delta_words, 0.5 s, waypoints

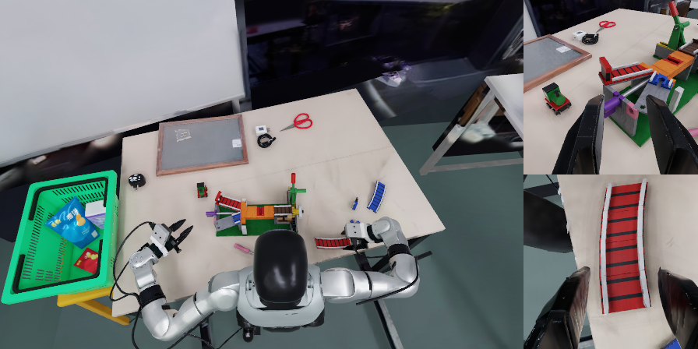R 267 1055 349, -61 79 2, 0 -2 100, 51. L -262 920 361, 65 17 74, 76 0 -66, 29. Camera 1095, -2 86 51, 100 2 0

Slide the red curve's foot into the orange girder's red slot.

R left 12 down 14 ccw 1 open 1 L right 0 open 1
